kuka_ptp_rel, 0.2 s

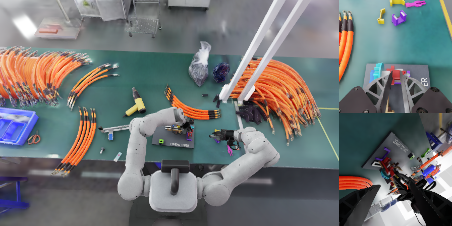R joints 41 -42 -103 -86 -60 11 -66, 391 -280 199, 23 81 -54, -65 54 54, 58. L joints -15 -93 52 -68 -95 10 -34, 454 -136 127, -2 -50 -87, -100 4 1, 16. Camera -104 26 1395, 48 0 -88, 3 -100 1

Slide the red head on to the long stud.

L: PTP_REL {A1 0.01, A2 0.01, A3 -0.01, A4 0.10, A5 0.02, A6 -0.01, A7 0.02}
L: GRIP(29.6)
